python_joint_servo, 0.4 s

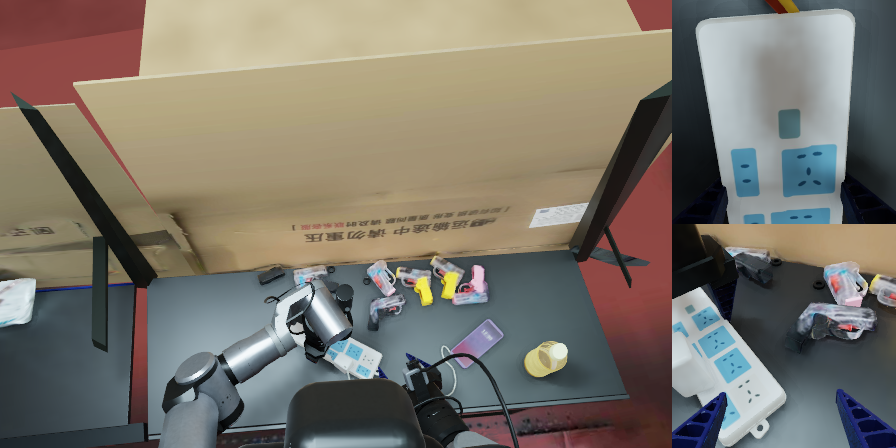R joints 18 -56 47 -134 45 33 -15, 263 -142 105, 79 37 -49, 39 -92 -6, 70. L joints -54 15 -53 -76 43 90 -28, 342 11 17, 3 5 -100, 84 -54 0, 68. Camera 55 -11 1365, 41 -2 -91, -6 -100 -1
right.servo_j([0.308, -0.986, 0.814, -2.345, 0.784, 0.578, -0.258])
right.gripper.move(0.070)
left.servo_j([-0.939, 0.258, -0.926, -1.323, 0.743, 1.579, -0.495])
left.gripper.move(0.068)

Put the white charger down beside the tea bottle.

right.servo_j([0.105, -1.042, 0.912, -2.218, 0.744, 0.267, -0.382])
right.gripper.move(0.063)
left.gripper.move(0.027)
